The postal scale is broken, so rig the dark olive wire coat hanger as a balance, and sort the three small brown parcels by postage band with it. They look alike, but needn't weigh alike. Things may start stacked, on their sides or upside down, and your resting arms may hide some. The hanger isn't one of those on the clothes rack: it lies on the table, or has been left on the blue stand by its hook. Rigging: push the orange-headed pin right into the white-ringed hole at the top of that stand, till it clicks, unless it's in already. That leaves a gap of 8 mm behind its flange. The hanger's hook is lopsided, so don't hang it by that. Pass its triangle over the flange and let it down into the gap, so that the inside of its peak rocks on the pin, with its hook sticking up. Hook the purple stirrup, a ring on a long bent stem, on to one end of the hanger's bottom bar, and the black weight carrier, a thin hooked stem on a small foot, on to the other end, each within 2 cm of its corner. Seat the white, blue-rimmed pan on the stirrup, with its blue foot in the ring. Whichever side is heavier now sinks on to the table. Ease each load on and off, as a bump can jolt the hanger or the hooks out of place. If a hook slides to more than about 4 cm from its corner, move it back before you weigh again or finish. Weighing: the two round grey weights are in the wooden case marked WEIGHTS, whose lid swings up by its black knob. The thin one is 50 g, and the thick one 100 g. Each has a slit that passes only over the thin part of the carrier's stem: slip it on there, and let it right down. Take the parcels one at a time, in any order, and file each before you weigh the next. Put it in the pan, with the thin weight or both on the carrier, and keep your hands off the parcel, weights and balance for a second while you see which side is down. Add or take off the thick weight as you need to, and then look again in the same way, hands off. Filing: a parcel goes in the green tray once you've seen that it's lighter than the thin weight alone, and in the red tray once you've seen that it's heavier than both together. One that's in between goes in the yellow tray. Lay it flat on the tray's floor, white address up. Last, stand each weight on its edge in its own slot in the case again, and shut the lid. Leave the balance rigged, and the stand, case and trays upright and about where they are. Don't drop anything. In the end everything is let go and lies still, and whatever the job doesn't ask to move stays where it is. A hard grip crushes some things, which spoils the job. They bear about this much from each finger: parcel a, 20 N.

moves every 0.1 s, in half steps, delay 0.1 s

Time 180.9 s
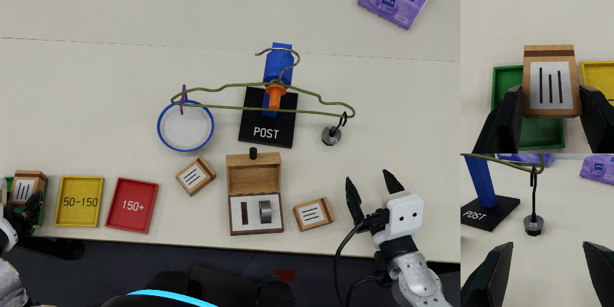C569 R550661304480521596598500520059e566623225 L409667299503565576600501496042e435651233

L478506488500492500500
L478504488500494500500
L480504487500494500500
L480504489501494502500
L485502492
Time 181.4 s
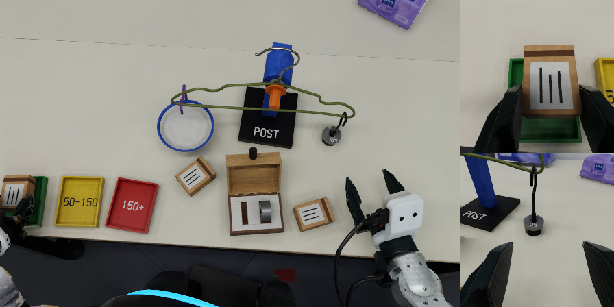C569 R550661304480521596598500520059e566623225 L405668297498564577600501501042e435651233

L491502492
L496500493
L496500495
L496500495
L496500495
L496500495
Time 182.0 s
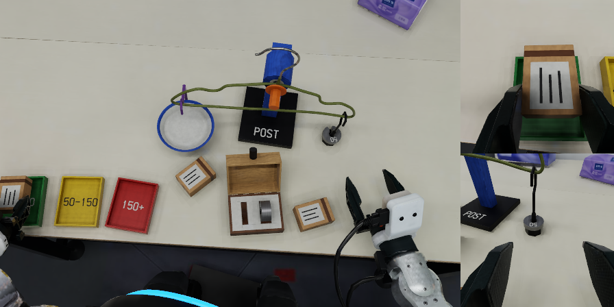C569 R550661304480521596598500520059e566623225 L403668297496563577600502503042e435651232

hold
hold
hold
hold
L500508500502500499500
L502516499504500501500
